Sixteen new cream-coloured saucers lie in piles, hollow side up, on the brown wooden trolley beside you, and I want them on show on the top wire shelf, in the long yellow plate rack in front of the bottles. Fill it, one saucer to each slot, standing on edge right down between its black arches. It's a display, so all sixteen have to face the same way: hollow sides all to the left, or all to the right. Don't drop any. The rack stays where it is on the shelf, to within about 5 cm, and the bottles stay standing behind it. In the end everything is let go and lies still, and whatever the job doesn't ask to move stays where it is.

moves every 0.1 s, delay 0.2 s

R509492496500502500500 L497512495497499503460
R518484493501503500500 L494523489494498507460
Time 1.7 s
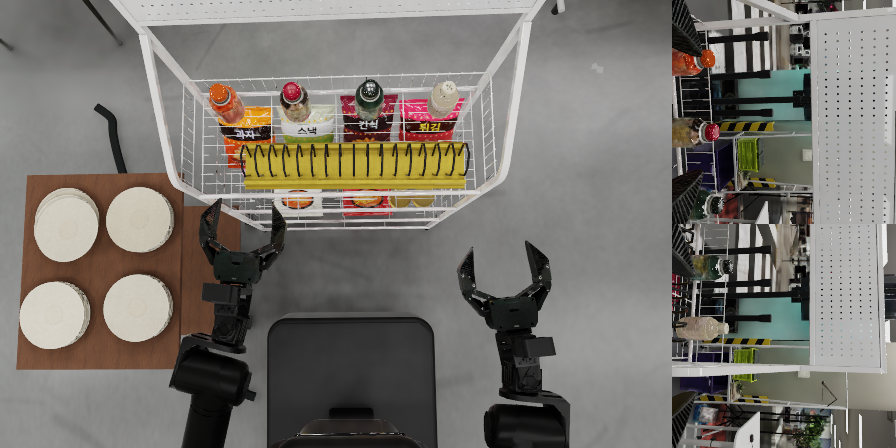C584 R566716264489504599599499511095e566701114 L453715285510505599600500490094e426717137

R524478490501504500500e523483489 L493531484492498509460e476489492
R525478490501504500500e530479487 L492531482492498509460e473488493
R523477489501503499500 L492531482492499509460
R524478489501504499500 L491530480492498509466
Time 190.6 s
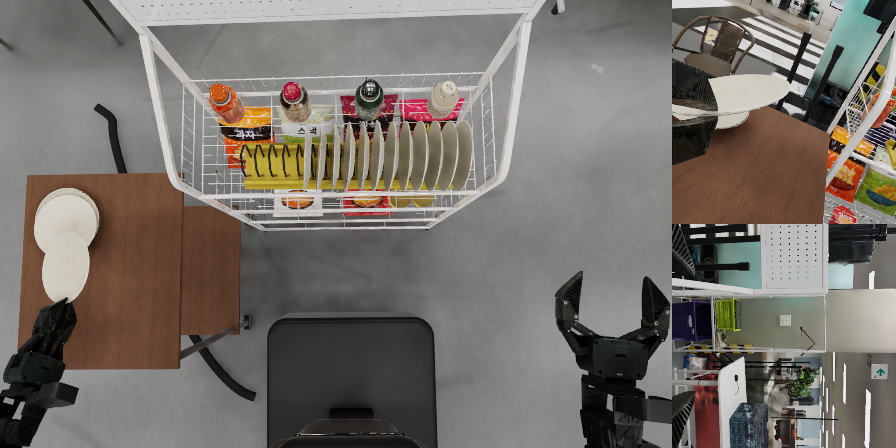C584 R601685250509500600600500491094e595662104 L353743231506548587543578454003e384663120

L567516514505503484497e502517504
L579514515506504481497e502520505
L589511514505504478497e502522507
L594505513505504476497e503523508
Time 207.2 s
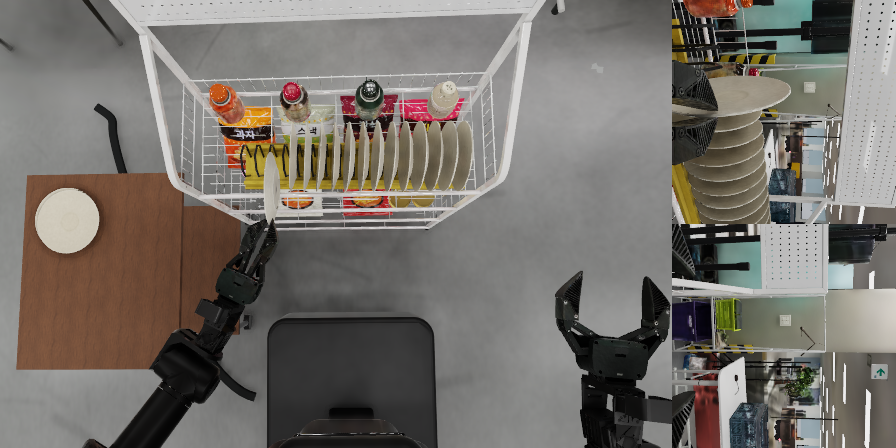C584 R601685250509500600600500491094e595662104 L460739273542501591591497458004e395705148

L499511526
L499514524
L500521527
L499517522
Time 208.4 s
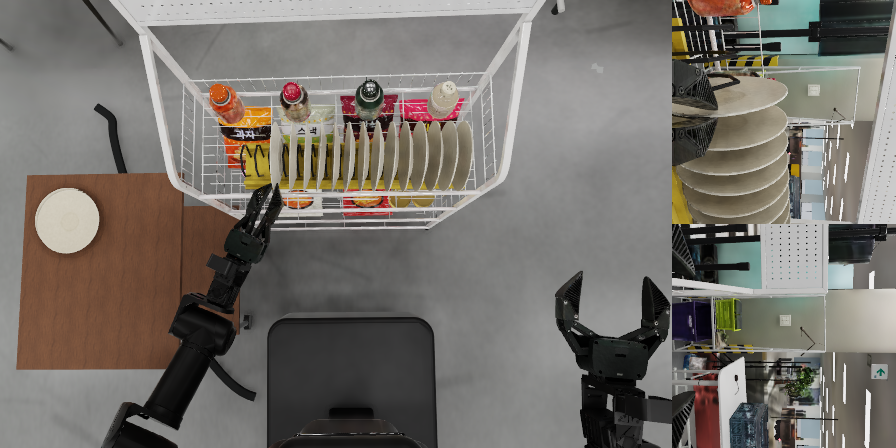C584 R601685250509500600600500491094e595662104 L460753293542500591591497458009e407717163

L494498489
L489494479
L485482470
L484471465
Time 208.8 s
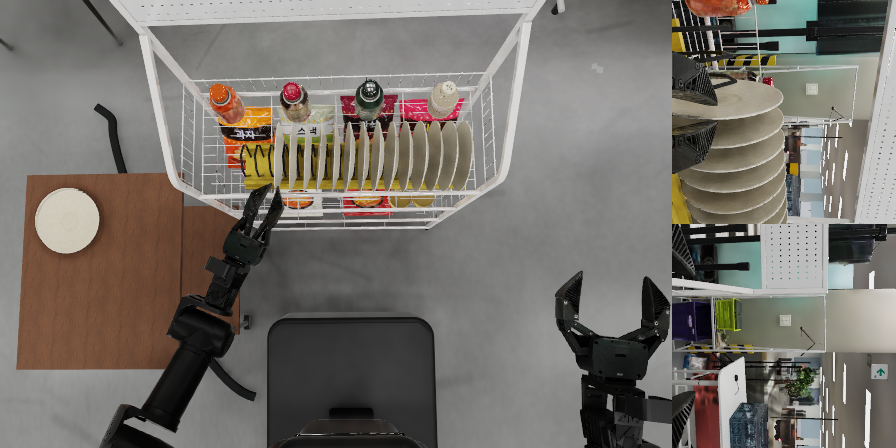C584 R601685250509500600600500491094e595662104 L459751291543500590590498457014e405715161

L484464465
L486463466
L493478480
L499494492
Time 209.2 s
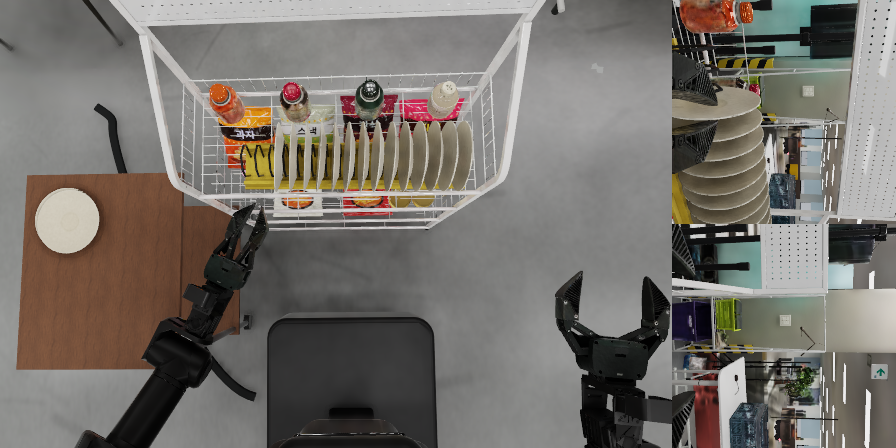C584 R601685250509500600600500491094e595662104 L452739278542500591591498458014e394706151

L499502499
L498502500
L498502500
L498502500
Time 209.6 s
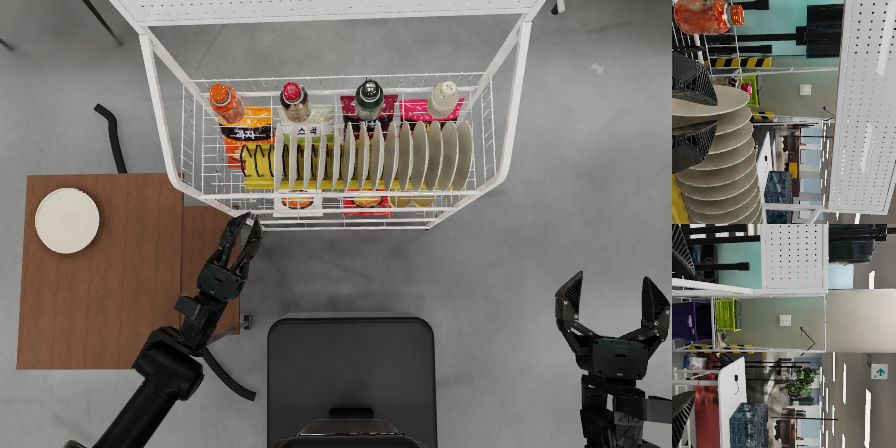C584 R601685250509500600600500491094e595662104 L451735274543500590590497457014e390701148

L499502499
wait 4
L493506500500499503500e499499499
L475521498499497512500e496494495
L448541495497494523500e491487491
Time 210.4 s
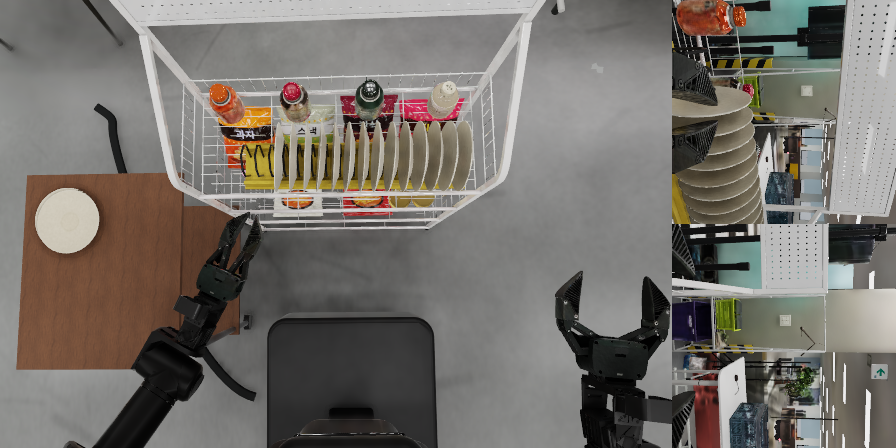C584 R601685250509500600600500491094e595662104 L451736274542500591591498458014e389700148

L420556490496492533500e488481489
L396560484495492541500e486476488
L376556478495492546500e484472488
L363542473495493548500e484470491
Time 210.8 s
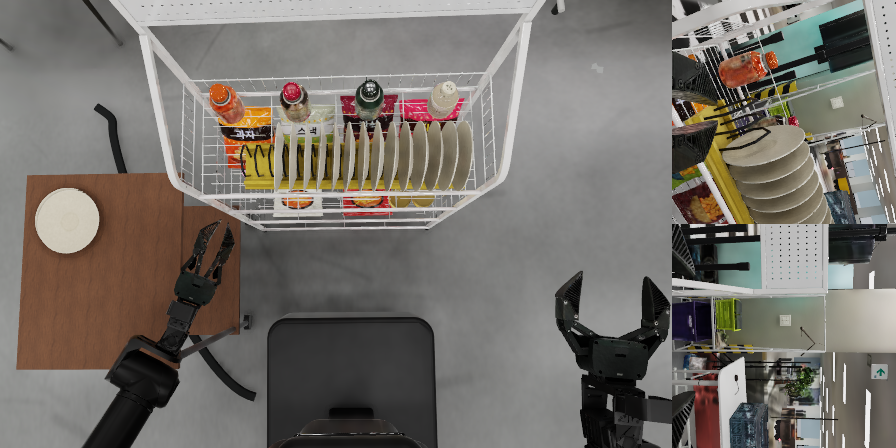C584 R601685250509500600600500491094e595662104 L427753271531518593588530464014e386694144

L360527469494494548500e484469493
L366509469494496546500e485469495
L381495471495499542500e487472498
L401486476496500535500e490477500
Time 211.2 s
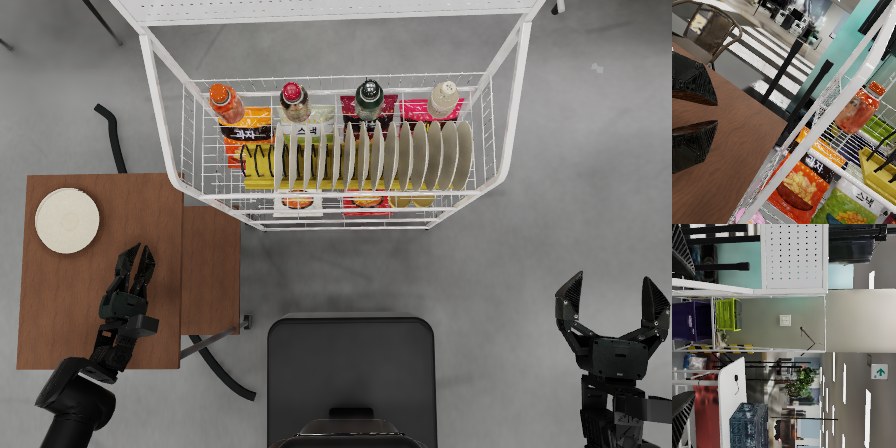C584 R601685250509500600600500491094e595662104 L373767259503538592553578466014e379683141

L427484482497500526500e493482501
L457488490498500516500e496489501
L483496495498500506500e498496500
L496500498
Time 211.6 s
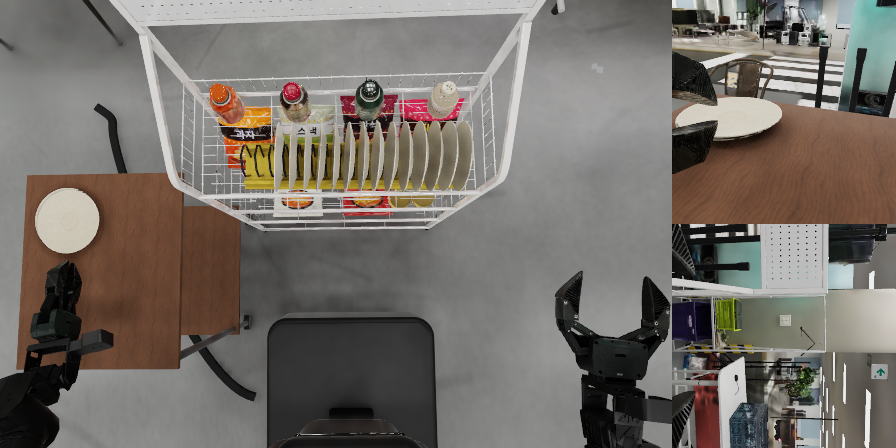C584 R601685250509500600600500491094e595662104 L338762250485540590514591461014e375674141

hold
L500501499
L500501499
hold
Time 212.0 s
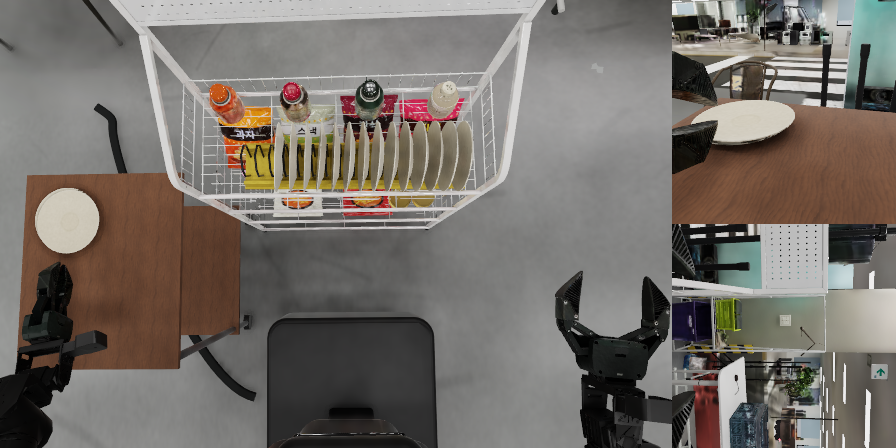C584 R601685250509500600600500491094e595662104 L335761250484541590511591460014e375673141

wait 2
L504509501496497500500
L509518504492494499500
L513521511491492497500
L510520517490491497500
L506513520494495499500
L502507520
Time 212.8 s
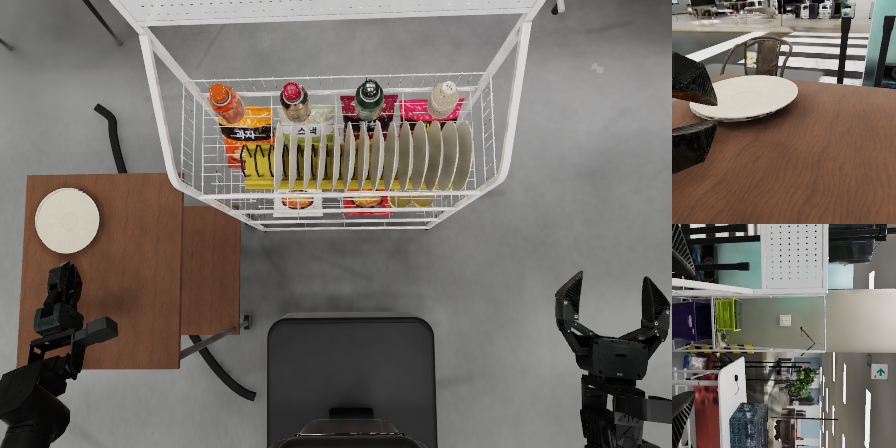C584 R601685250509500600600500491094e595662104 L337770251476552582517585450014e375675141

L497506515
L495503514
L497500512
L497500508
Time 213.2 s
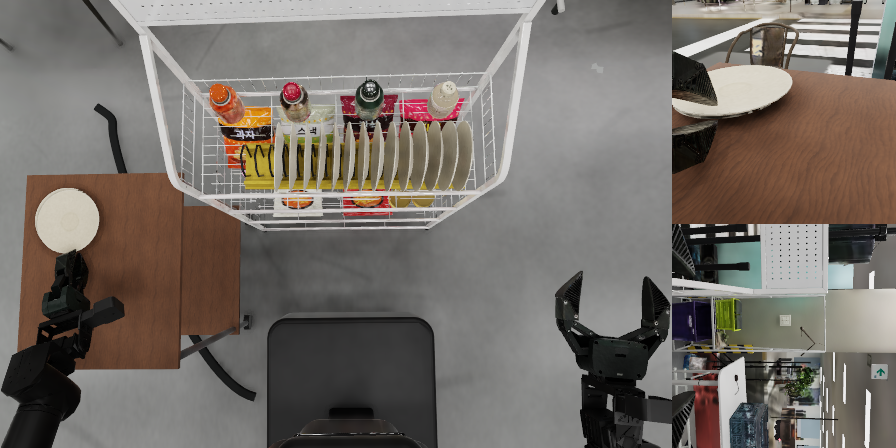C584 R601685250509500600600500491094e595662104 L337773258474555579519583448014e375677147

L499500504501500499486
L499499502501500499486
L499499501500500500491
hold
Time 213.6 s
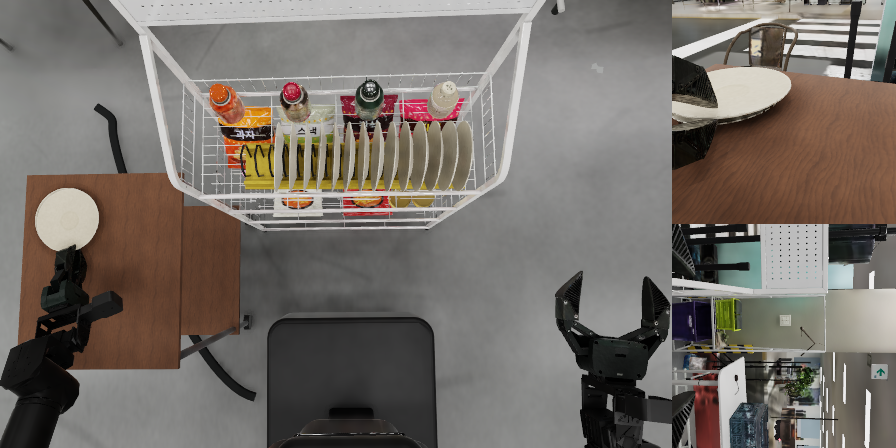C584 R601685250509500600600500491094e595662104 L336773260475555580519583448007e374678149

hold
hold
L503491494
L506482487
L514475476502501494497
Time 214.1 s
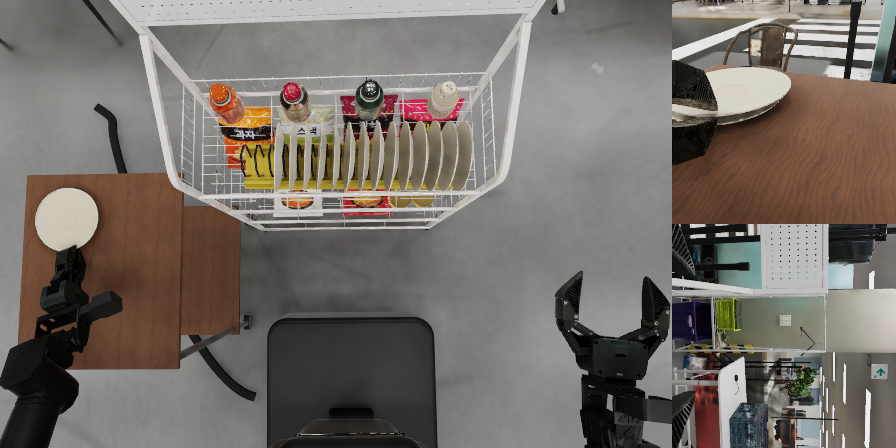C584 R601685250509500600600500491094e595662104 L336772260475555580519583448004e374677148

L518470468503501489497
L517469463503501486497
L518469465504502485497
L517470464504502485497
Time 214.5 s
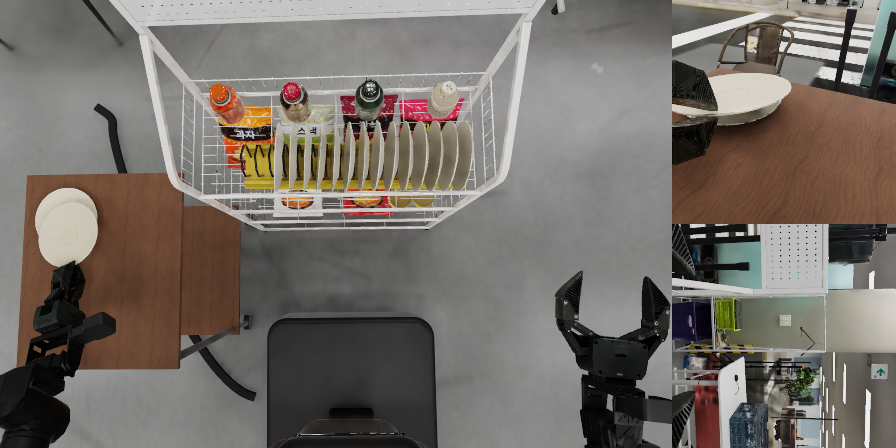C584 R601685250509500600600500491094e595662104 L342763249482556581528582450004e377671135

L517471463504502485497
L518471463504502484497
L517472462503502484497
L515473461503501485497
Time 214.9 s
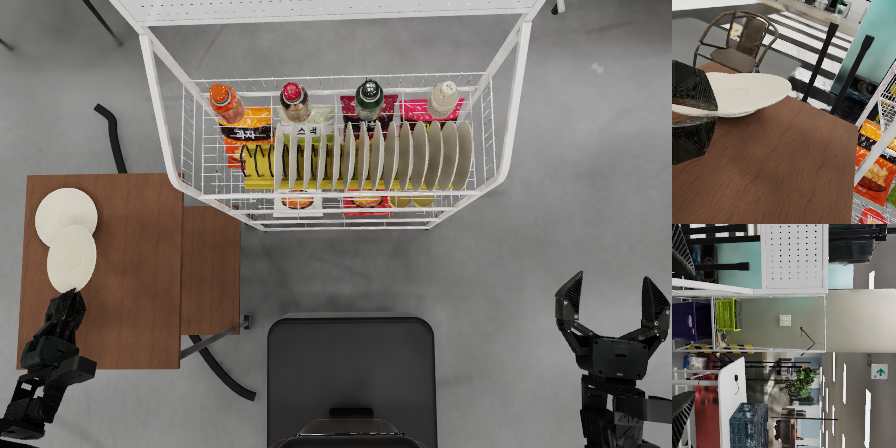C584 R601685250509500600600500491094e595662104 L351752234497554584545576453004e383664122

L516473461504501485497
L517474461503501485497
L516474460503501485497
L509485476502501491497
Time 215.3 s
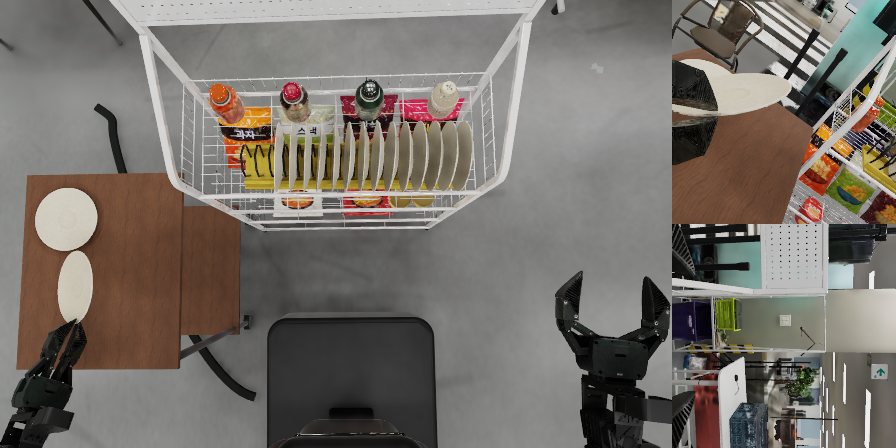C584 R601685250509500600600500491094e595662104 L359740218511548587561566456004e389658114

L501498491
hold
L501498501
L501498501
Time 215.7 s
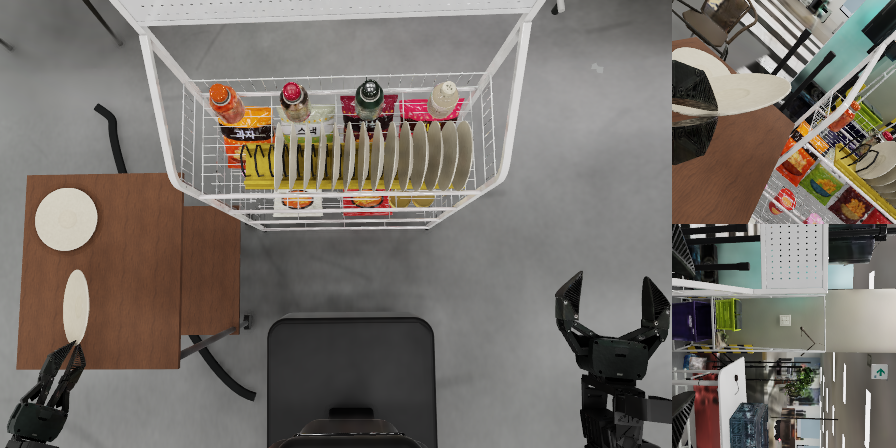C584 R601685250509500600600500491094e595662104 L362736210517545588567560457004e391655111

L501498501
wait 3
L504501503e500502500
L513505509502500496497e499507502
L526510518504500492497e497515505
L539513528507500488497e495523508
L551513536508501485497e495528511
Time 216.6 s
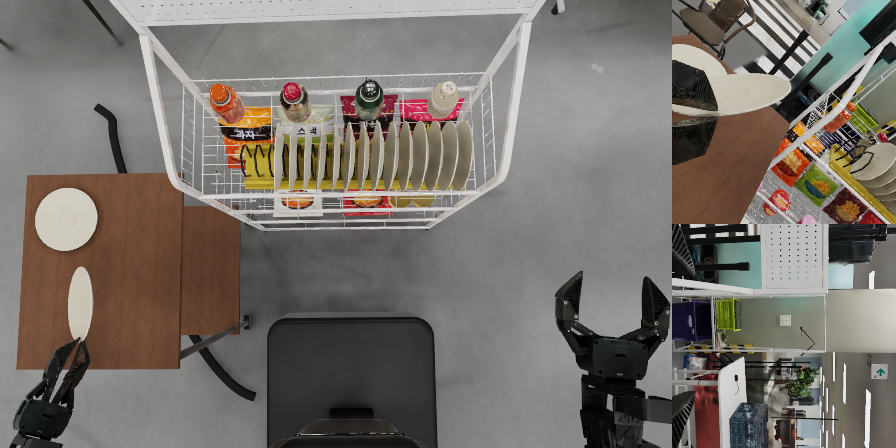C584 R601685250509500600600500491094e595662104 L366737213518542589570558458004e391657112

L561512540508501482497e494531514
L569508542508502480497e494532518
L575505542507503480497e494533521
L577500540506503480497e494531523
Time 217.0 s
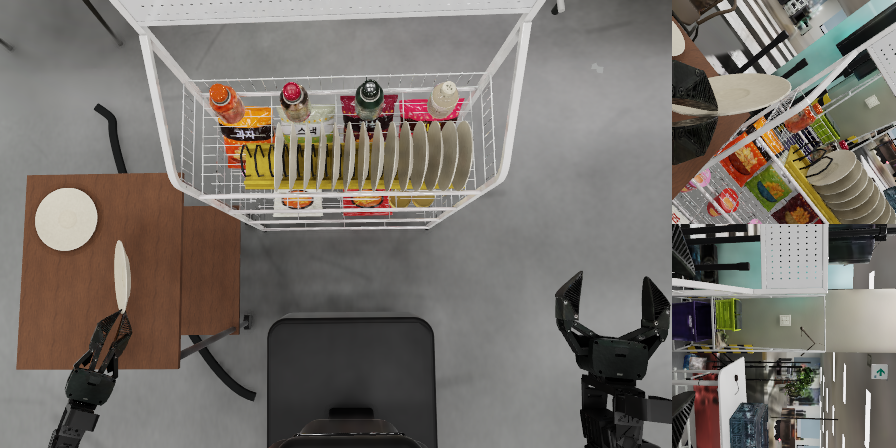C584 R601685250509500600600500491094e595662104 L386742227526527593581546464004e389667117

L578495536505504480497e494529525
L576492530503505481497e495526526
L572490524502505483497e495523527
L567489518501505485497e495519526
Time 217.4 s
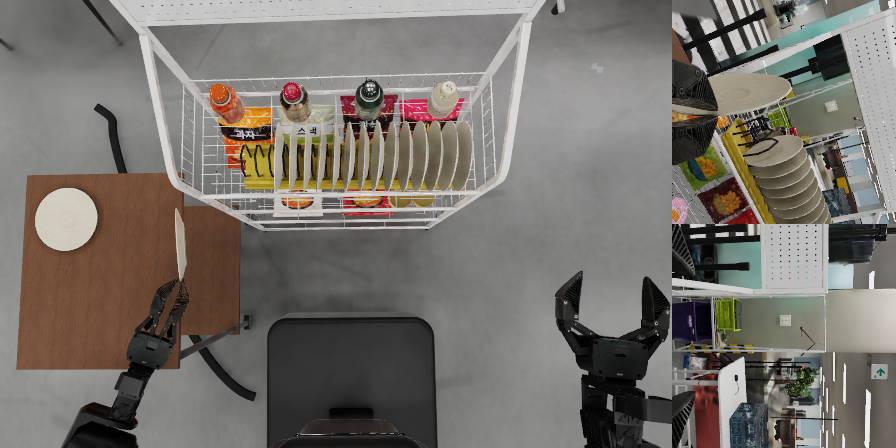C584 R601685250509500600600500491094e595662104 L416742243535511593590525464004e386679126

L559489512500505487497e495515524
L550490507499505490497e496511521
L540492504499504492497e497508518
L529493502499503495497e497506514
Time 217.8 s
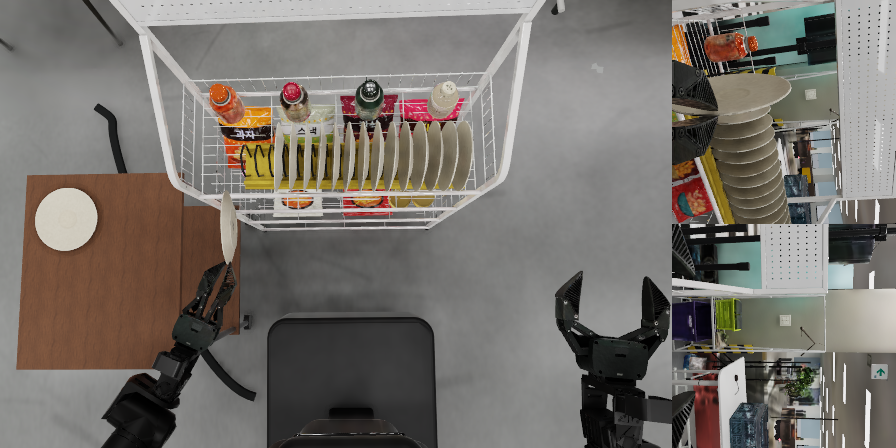C584 R601685250509500600600500491094e595662104 L440738250541503591591507459004e384686136

L517496501500502497497e498503508
L508497501e500502504
L502499501
hold
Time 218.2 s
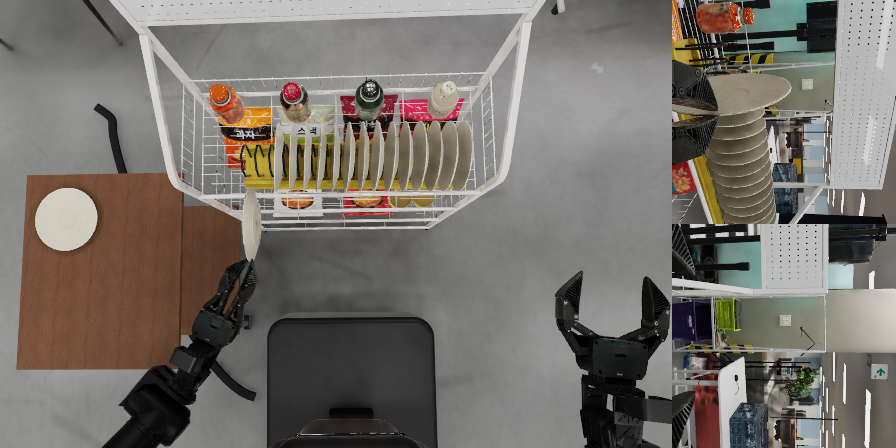C584 R601685250509500600600500491094e595662104 L450736251544501590590500456004e383688141

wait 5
L502500509
L503501519500501501497
L501503530
L501505535
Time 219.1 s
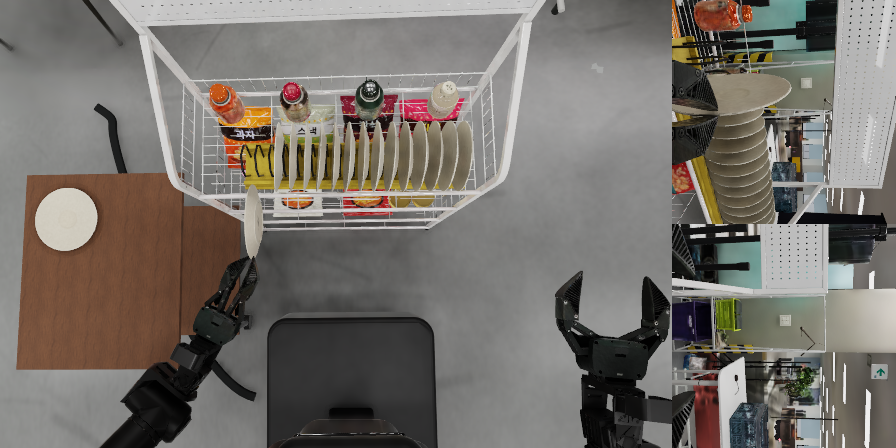C584 R601685250509500600600500491094e595662104 L451736254545501589589500455004e383690142

L500504528
L501505527
L501509531
L500507527
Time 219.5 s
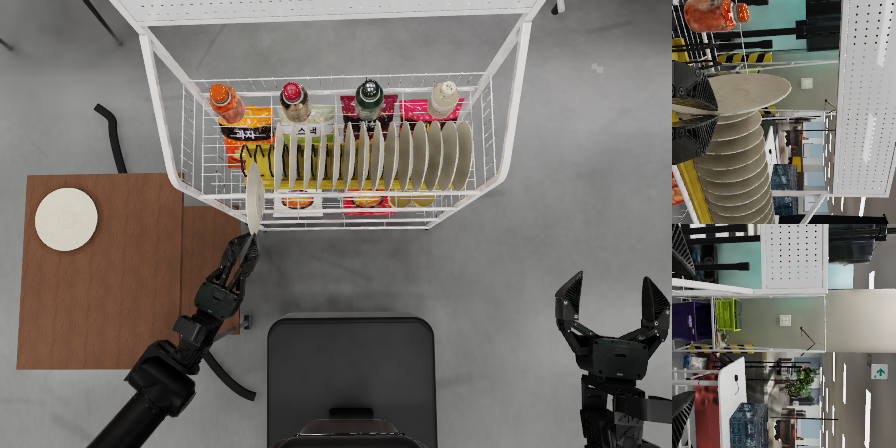C584 R601685250509500600600500491094e595662104 L451738266545501589589501455004e385696148

L500509527
L501514530
L500511526
L499514525
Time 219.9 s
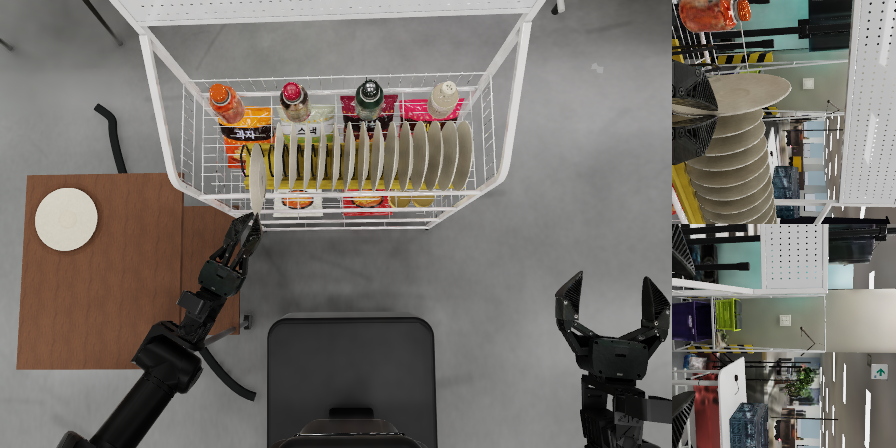C584 R601685250509500600600500491094e595662104 L451741277546501589589501454004e390703153

L500521526
L499517522
L499514515
L500515512
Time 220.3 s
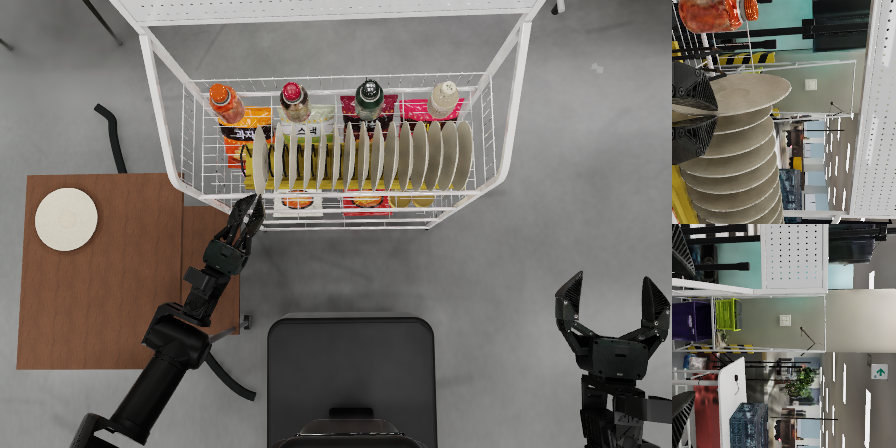C584 R601685250509500600600500491094e595662104 L451748287545501589589501455004e396709160

L501514508
L499509505
L500504502500500500514
L500501500500500500512
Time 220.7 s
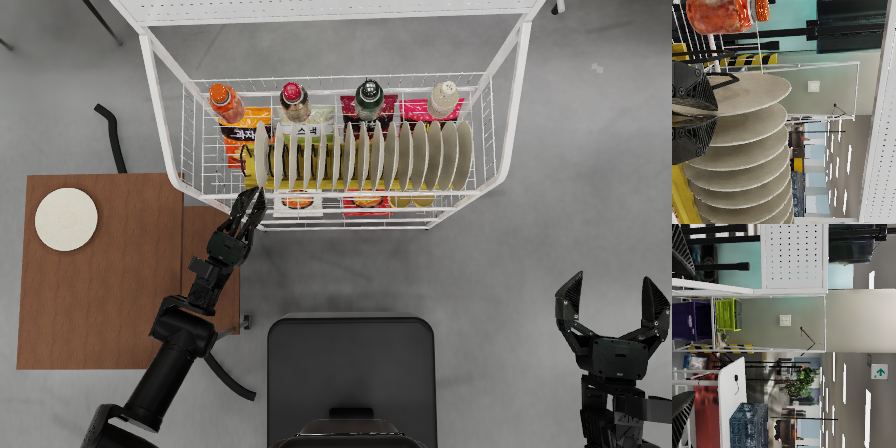C584 R601685250509500600600500491094e595662104 L451753291545501589589501455004e401713164

L500501498500500500509
L500502497
L497497490
L494492484
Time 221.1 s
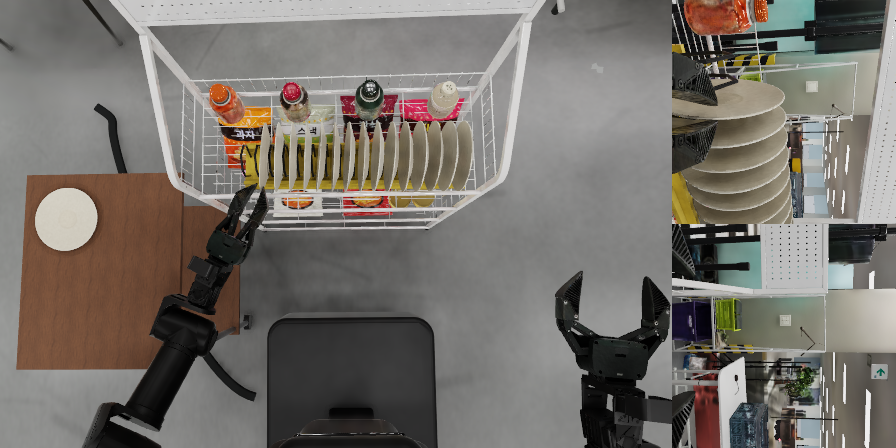C584 R601685250509500600600500491094e595662104 L451753292545500589589501455014e400713164

L495478481
L498467481
L502458483
L504458485
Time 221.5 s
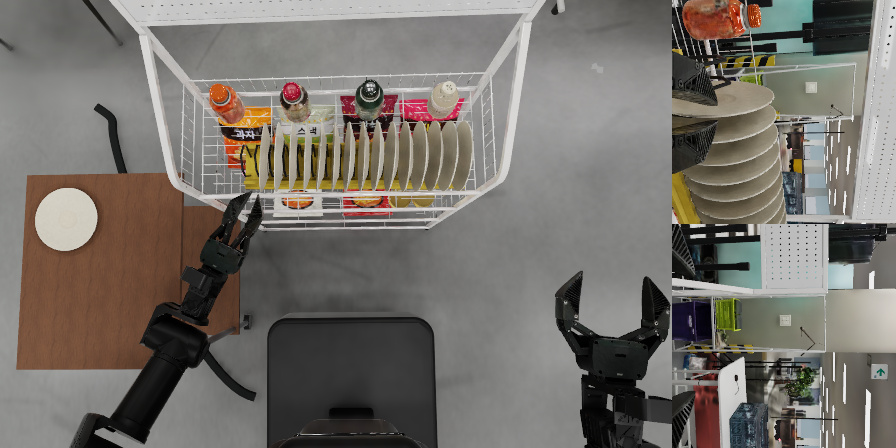C584 R601685250509500600600500491094e595662104 L449746286545500589589501455014e395708160

L504475490
L503493495
L500505498
L500504499
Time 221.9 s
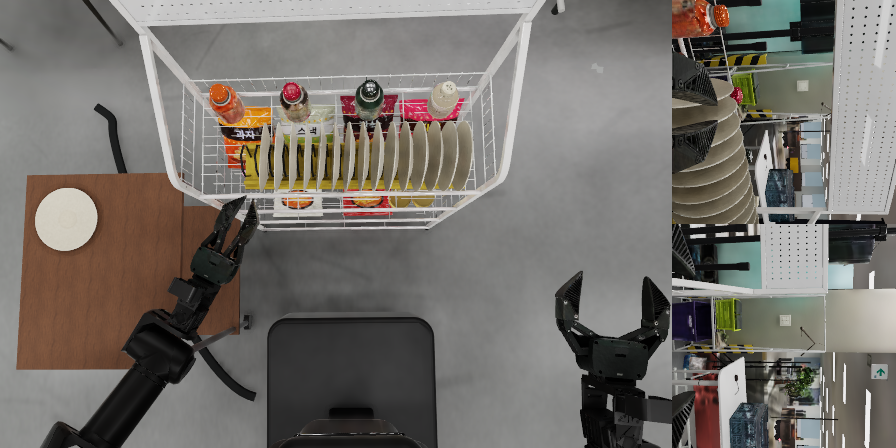C584 R601685250509500600600500491094e595662104 L450732282545499589589501455014e386699156

L500504499
L500503499
hold
hold
